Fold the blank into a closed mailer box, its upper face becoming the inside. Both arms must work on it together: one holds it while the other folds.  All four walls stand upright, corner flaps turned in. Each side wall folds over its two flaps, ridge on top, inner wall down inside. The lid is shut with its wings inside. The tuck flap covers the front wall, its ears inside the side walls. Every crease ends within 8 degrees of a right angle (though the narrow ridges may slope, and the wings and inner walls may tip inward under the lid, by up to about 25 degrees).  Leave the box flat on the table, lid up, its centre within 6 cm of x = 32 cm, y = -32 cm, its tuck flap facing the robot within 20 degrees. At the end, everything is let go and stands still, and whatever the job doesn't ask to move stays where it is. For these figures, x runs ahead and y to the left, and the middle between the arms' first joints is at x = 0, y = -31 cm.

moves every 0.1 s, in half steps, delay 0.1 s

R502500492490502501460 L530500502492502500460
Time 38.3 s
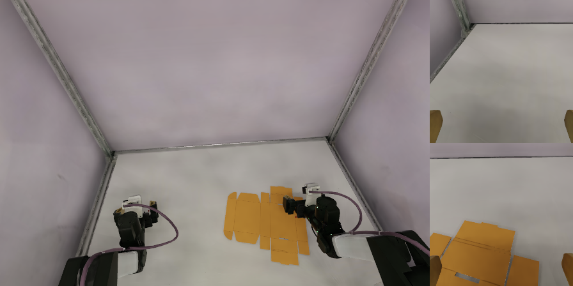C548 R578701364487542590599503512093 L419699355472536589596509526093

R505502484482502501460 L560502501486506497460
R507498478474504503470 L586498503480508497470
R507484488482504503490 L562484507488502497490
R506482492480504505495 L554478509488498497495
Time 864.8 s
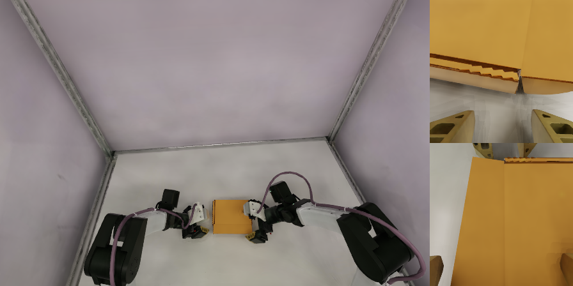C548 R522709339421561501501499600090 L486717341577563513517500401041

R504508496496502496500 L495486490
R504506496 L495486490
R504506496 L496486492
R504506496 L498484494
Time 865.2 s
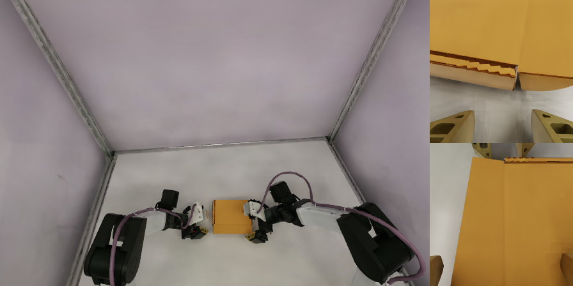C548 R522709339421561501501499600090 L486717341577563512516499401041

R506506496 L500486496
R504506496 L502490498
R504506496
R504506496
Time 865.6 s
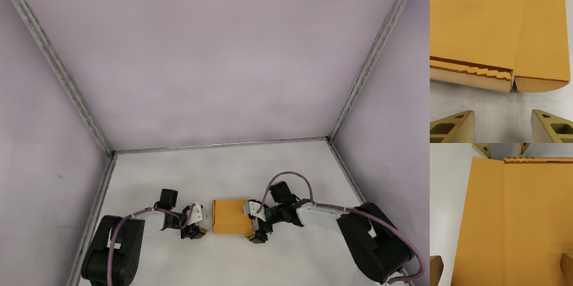C548 R522709339421561501501499600090 L486715340578562512515499401041

R504506496
R504506496496502496500
R504506496
R506506496496502496500
R506506496
R504506496
R504506496
R506506496
R506506496 L508506498
R504506496496502496500 L516508501
R504508496496502496500 L524510503
R504506496 L528512506
R504506496 L528512506
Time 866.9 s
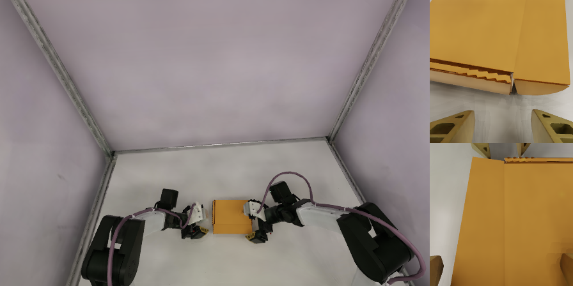C548 R522709339421561501501499600090 L487715340578561511516499401041

R506506496 L522514507
R504506496 L516516507
R504506496 L514516507
R504506496 L512518507
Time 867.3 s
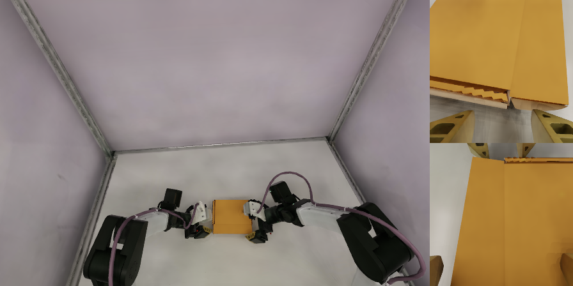C548 R522709339421561501501499600090 L490714340579561511515499401041

R504506496 L508518506
R504506496 L496518506
R504506496 L486516503
R506506496496502496500 L480516503
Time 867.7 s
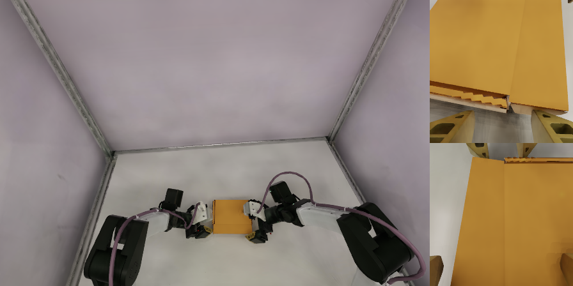C548 R522709339421561501501499600090 L491714340579560511515498401041

R504506496 L484516499
R504506496 L480516499
R506506496496502496500 L480514497
R506506496496502496500 L478512495
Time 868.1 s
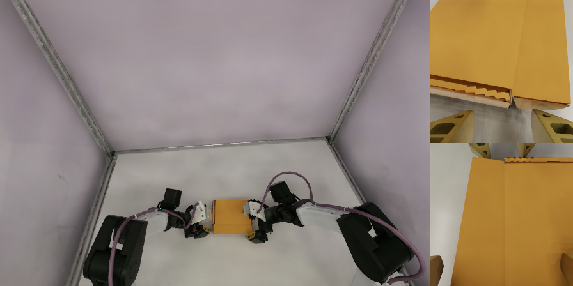C548 R522709339421561501501499600090 L489714341579561512516499401041

R504506496 L476510493
R504506496496502496500 L482508493
R504506496 L488508493
R504506496 L494506494
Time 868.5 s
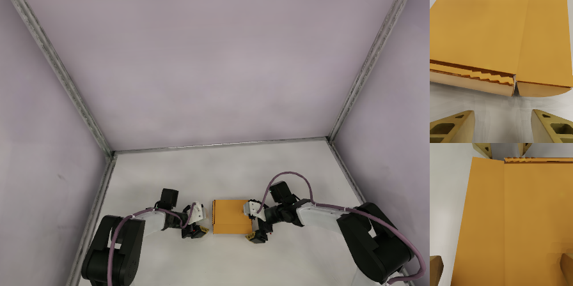C548 R522709339421561501501499600090 L486715341578561512516499401041

R506506496 L496504496
R504506496 L496504496
R504506496 L496504496
R504506496496502496500 L496504498
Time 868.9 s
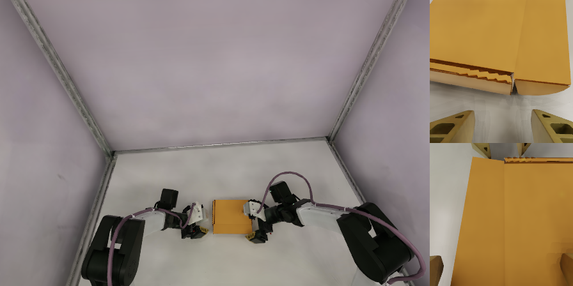C548 R522709339421561501501499600090 L486715340578562512516499401041

R506506496 L496504498
R506506496496502496500 L498504498
R504506496 L498504498
R504506496
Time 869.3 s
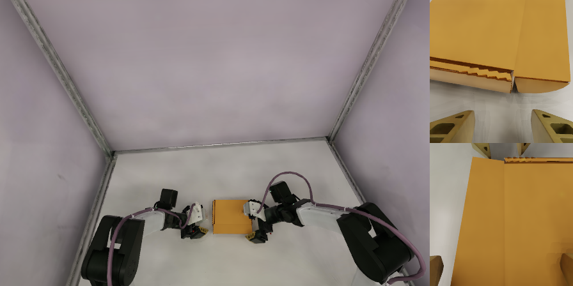C548 R522709339421561501501499600090 L486715340578562512515499401041

R504506496
R506506496
R506506496496502496500
R504506496 L508504500
R504506496496502496500 L518506503
R504506496 L526508503
R504506496496502496500 L530510508
R506506496 L532510508
R504506496 L526510509
R504506496 L522512509
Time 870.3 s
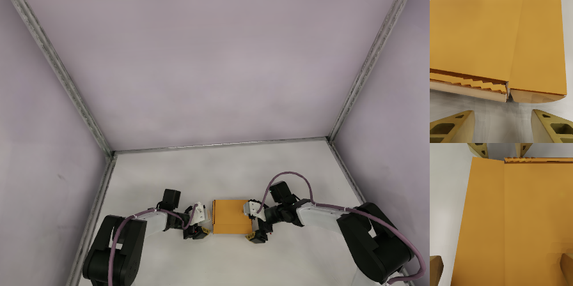C548 R522709339421561501501499600090 L489715340578561511515499401041

R504506496 L520514509
R504506496 L518514509
R506506496 L514514509
R504506496 L500514506
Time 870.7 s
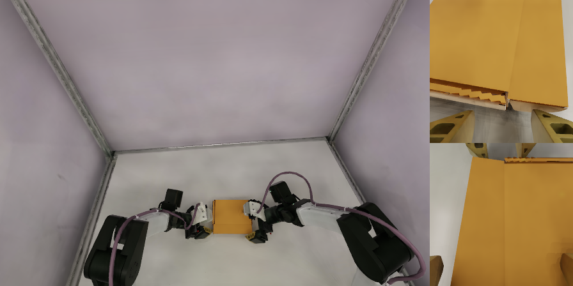C548 R522709339421561501501499600090 L490715340579561511515499401041

R504506496 L492512506
R504506496 L486512505
R506506496 L490512501
R506506496 L484510501
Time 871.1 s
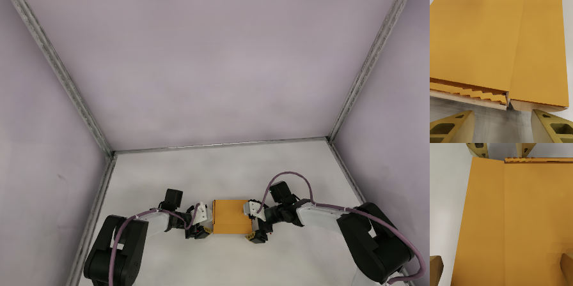C548 R522709339421561501501499600090 L490715340578561511515499401041

R504506496 L484508497
R504506496 L482508497
R504506496 L482504495
R506506496 L486504495
